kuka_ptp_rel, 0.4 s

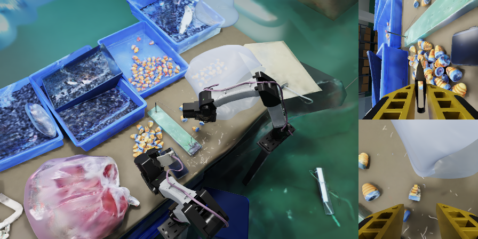R joints 49 116 89 -68 26 98, 289 -80 87, 28 -34 -90, -74 -67 2, 42. L joints 4 59 18 3 35 93, 281 236 114, 69 -52 -51, -60 0 -80, 13. Camera -168 474 1188, 40 -34 -85, -64 -77 0

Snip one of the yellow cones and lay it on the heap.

R: PTP_REL {A1 1.15, A2 4.43, A3 2.41, A4 -0.07, A5 0.40, A6 4.33}
R: GRIP(40.3)
L: PTP_REL {A1 5.91, A2 4.54, A3 -1.54, A4 6.92, A5 6.46, A6 8.29}
L: GRIP(11.0)
